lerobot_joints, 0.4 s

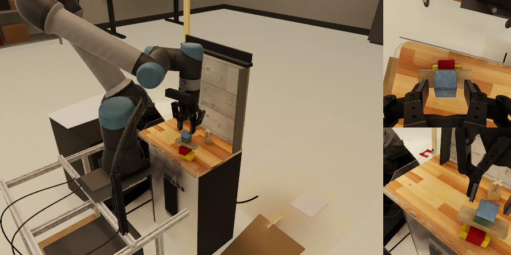R joints -229 -121 148 -114 -96 117, 221 -91 134, -12 -3 -99, -24 97 0, 44. Camera -397 -818 713, 57 64 -52, 75 -66 0
{"j1.pos": -228.9, "j2.pos": -120.8, "j3.pos": 148.4, "j4.pos": -114.0, "j5.pos": -96.2, "j6.pos": 117.4, "grip.pos": 52}

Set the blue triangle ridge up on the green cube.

{"j1.pos": -228.9, "j2.pos": -123.3, "j3.pos": 145.6, "j4.pos": -108.9, "j5.pos": -96.2, "j6.pos": 117.4, "grip.pos": 57}
